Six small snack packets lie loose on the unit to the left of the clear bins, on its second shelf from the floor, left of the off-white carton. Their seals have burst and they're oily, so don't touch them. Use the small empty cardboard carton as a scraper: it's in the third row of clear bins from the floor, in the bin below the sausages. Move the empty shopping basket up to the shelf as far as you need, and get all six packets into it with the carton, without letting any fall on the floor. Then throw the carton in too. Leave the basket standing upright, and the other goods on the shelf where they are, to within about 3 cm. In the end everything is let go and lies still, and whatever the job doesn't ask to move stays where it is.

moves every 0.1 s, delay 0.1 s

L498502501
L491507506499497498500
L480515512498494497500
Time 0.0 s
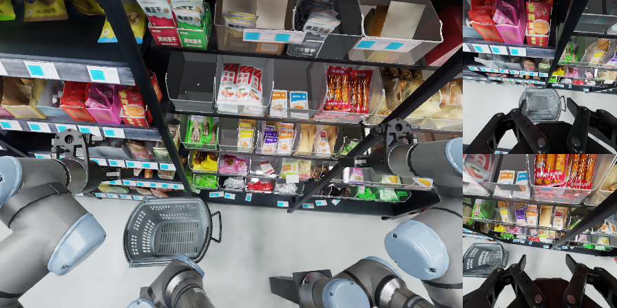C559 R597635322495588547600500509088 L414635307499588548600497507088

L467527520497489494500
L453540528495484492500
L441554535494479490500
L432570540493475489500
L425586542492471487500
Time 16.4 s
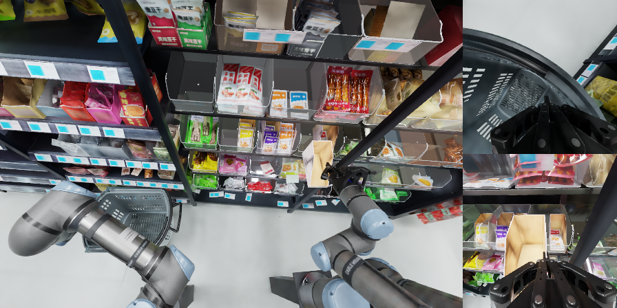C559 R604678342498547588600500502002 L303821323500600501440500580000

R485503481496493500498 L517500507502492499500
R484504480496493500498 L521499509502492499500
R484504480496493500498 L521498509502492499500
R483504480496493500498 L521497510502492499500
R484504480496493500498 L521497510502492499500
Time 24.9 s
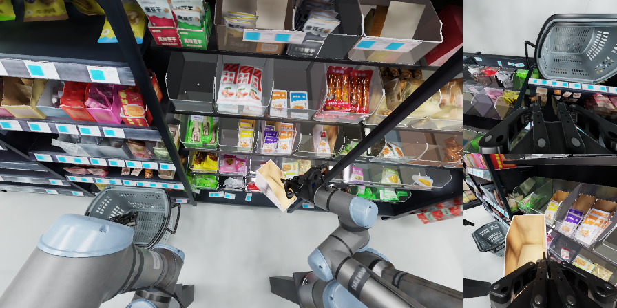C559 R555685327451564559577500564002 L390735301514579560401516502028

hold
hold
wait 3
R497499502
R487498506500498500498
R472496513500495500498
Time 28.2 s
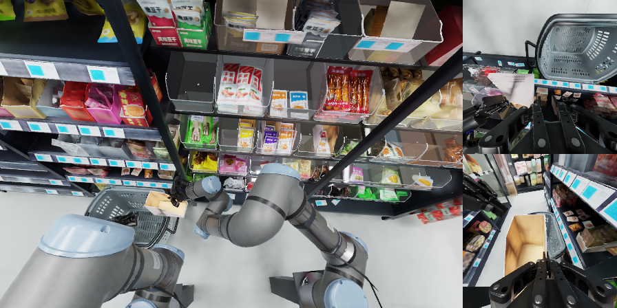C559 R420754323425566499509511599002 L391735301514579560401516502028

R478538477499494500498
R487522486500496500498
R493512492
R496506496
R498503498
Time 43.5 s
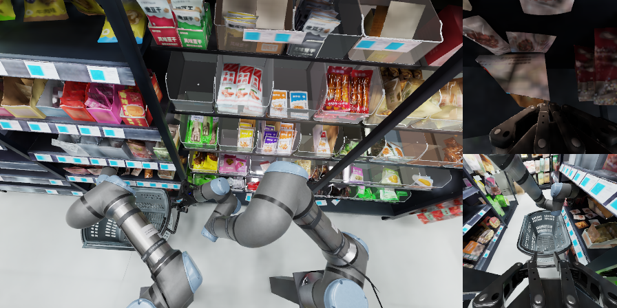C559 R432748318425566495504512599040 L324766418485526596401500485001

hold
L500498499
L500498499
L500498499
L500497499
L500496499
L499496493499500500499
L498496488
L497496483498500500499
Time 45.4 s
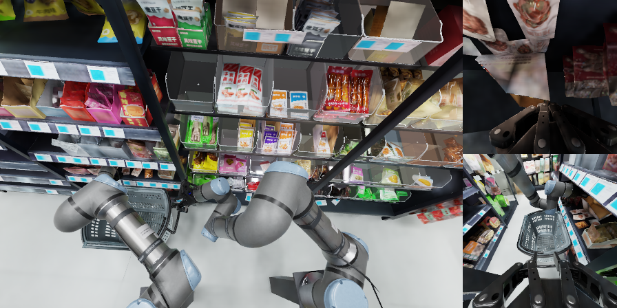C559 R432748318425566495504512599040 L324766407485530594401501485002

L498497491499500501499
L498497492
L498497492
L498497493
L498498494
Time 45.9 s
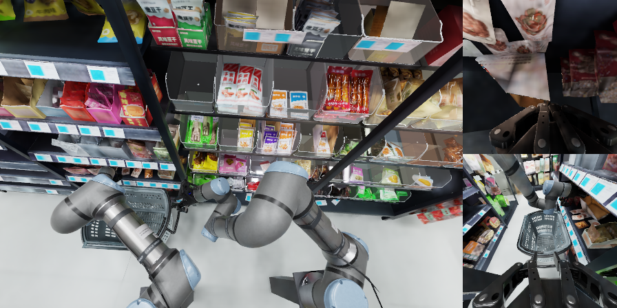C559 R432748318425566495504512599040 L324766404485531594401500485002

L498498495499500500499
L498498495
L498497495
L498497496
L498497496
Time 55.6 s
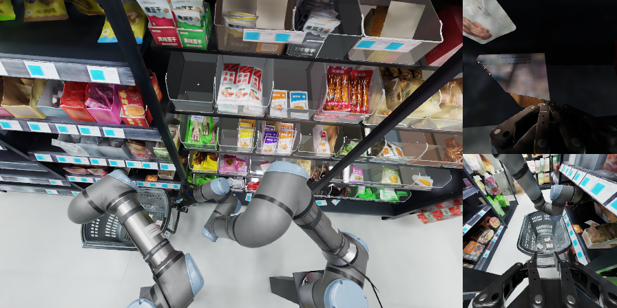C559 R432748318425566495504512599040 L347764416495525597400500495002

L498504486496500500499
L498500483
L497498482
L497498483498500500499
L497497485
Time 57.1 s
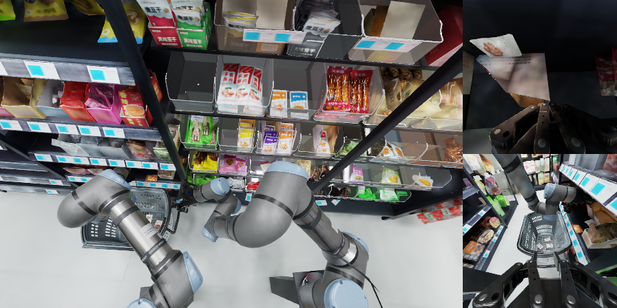C559 R432748318425566495504512599040 L347766406496531595400500496002

L498497494
L498497495
L498497495
L498497495
L498497495
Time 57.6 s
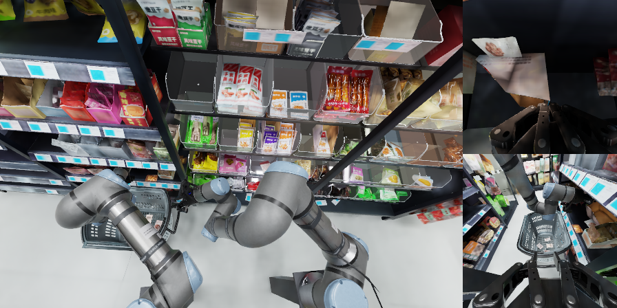C559 R432748318425566495504512599040 L347766404496532595400500496002

L498497495499499501499
L498497496
L498497496
L497497496
L497498496
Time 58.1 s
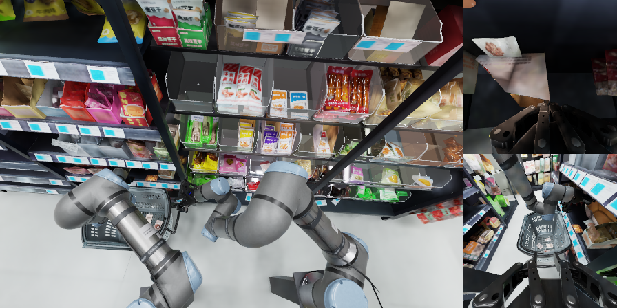C559 R432748318425566495504512599040 L347766403495532595400500495002

L497498496
L498497497
L498497498
L498497499
L498497499
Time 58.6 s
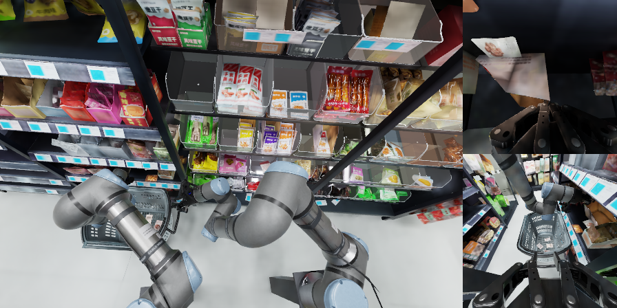C559 R432748318425566495504512599040 L346766402495533594400500495002

L498497499
L499498499
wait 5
L498501496498500500499
L492502482493499500499
L485504461485498499499
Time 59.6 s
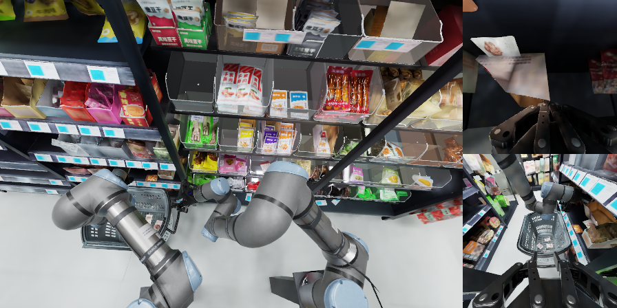C559 R432748318425566495504512599040 L346765401495533594400499495002

L483506436477497499499
L488508411471497498499
L500509391467499496499
L514509381467501495499
L526508386470503494499
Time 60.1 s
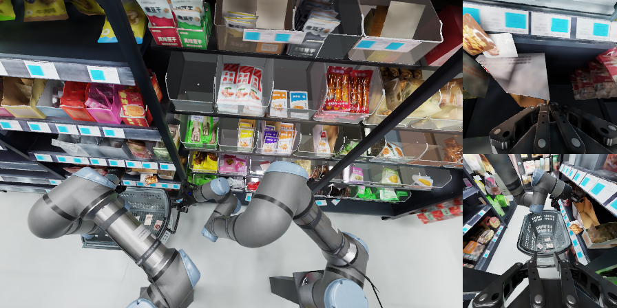C559 R432748318425566495504512599040 L342767378493557582400500492002

L528507406477503494499
L524505435484503496499
L516503461491502497499
L509502479495501498499
L505501490
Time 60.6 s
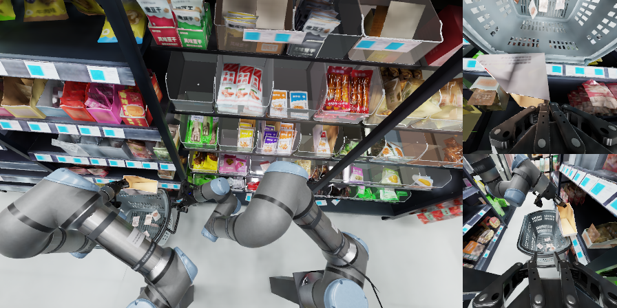C559 R432748318425566495504512599040 L349768356499572570400503495002

L502501495
L501500498
hold
hold
hold
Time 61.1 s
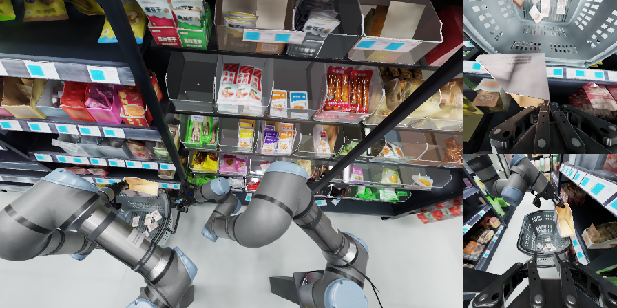C559 R432748318425566495504512599040 L350769355499572569400504495002

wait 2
L492509491499500501499
L473532468495499502499
L453561436490498503499
L440586406486497503498
L450574418488498502499
L455576412488498501499
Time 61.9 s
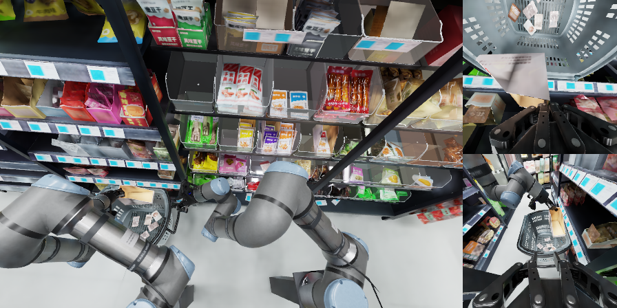C559 R432748318425566495504512599040 L338783339496578563400501493002

L468562426490499500499
L478546445493499500499
L487530464495500500499
L494517480
L498509490
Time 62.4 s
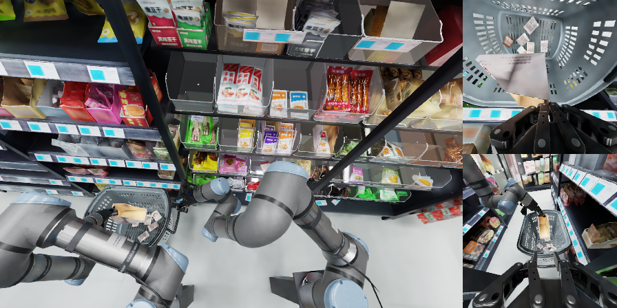C559 R432748318425566495504512599040 L331797322495583556400500492002

L500505495
L500503498
L501502499
hold
hold
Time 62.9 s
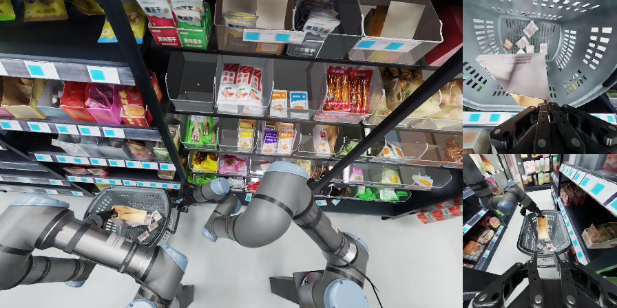C559 R432748318425566495504512599040 L330798321495583556400500492002

hold
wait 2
L500500501500500500525
L500500501500500500525
L500500501500500500525
L500500501500500500525
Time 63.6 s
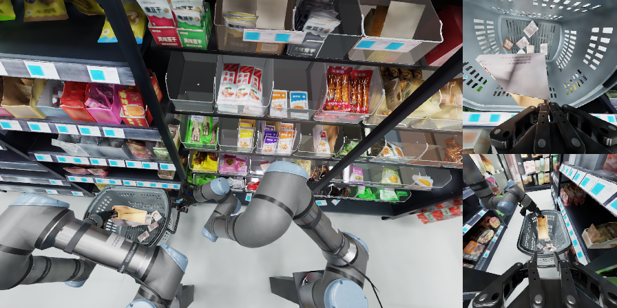C559 R432748318425566495504512599040 L331798321495583556400500492016

L500500500500500500510
hold
hold
hold
hold
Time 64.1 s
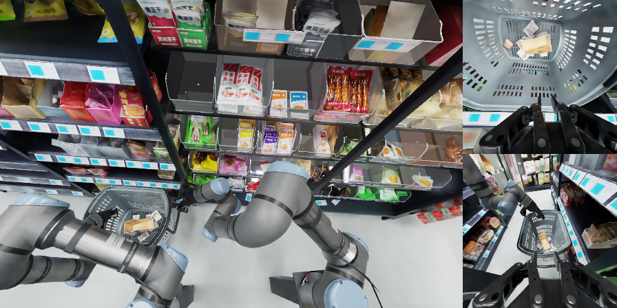C559 R432748318425566495504512599040 L331798321495583556400500492026

hold
hold
hold
L499476496500500500534
L499451493500500500534
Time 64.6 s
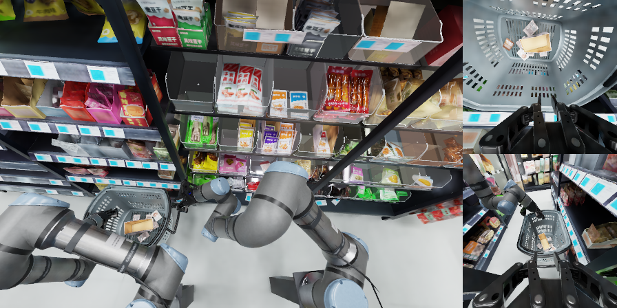C559 R432748318425566495504512599040 L331798321495583555400500492026

L499428490500500500534
L499412489500500500533
L499429491500500500518
L500425490
L500422489
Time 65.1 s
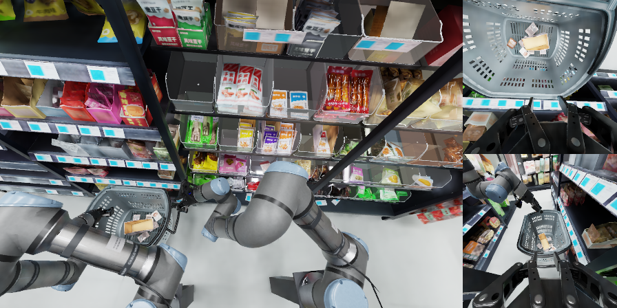C559 R432748318425566495504512599040 L330778318496583555400500492060

L500438492
L500454494
L500473497
L500486498
L500493499
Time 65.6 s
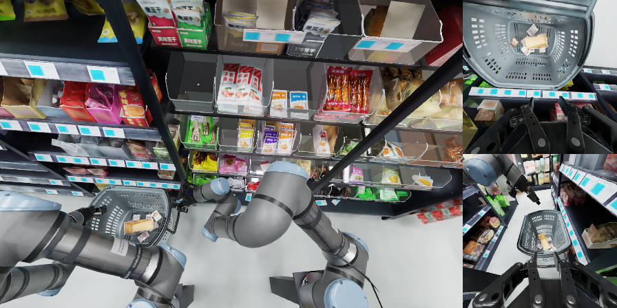C559 R432748318425566495504512599040 L330763316496583555400500492060

L500496500
L500497500
hold
hold
hold
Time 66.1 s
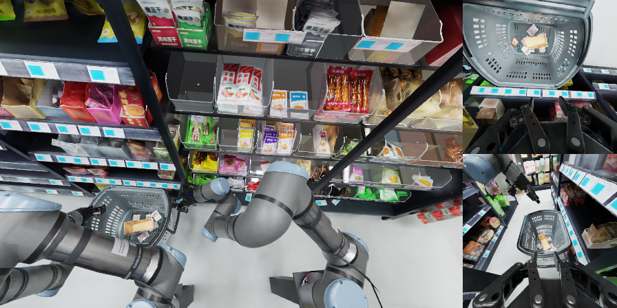C559 R432748318425566495504512599040 L330762316496583555400500492060

hold
hold
hold
hold
hold
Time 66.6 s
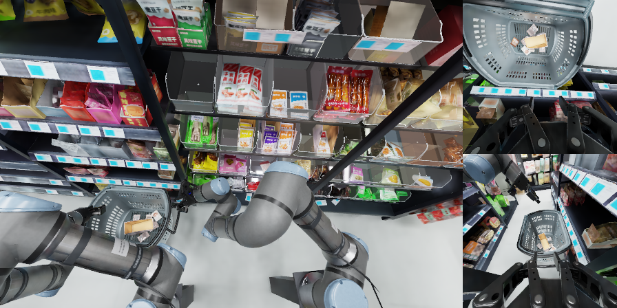C559 R432748318425566495504512599040 L330762316495583555400500492060

hold
hold
hold
hold
hold
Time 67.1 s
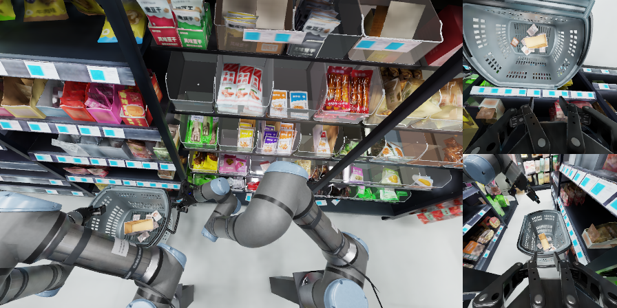C559 R432748318425566495504512599040 L330762316496583555400500492060

hold
hold
hold
hold
hold
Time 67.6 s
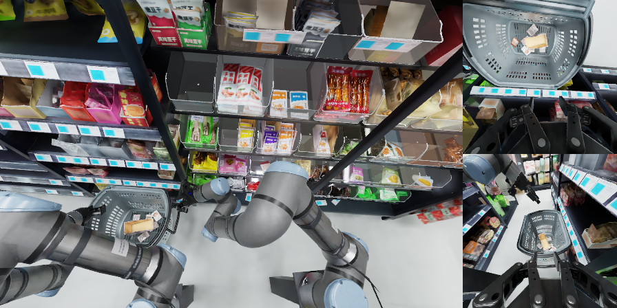C559 R432748318425566495504512599040 L330762316496583555400500492060

done
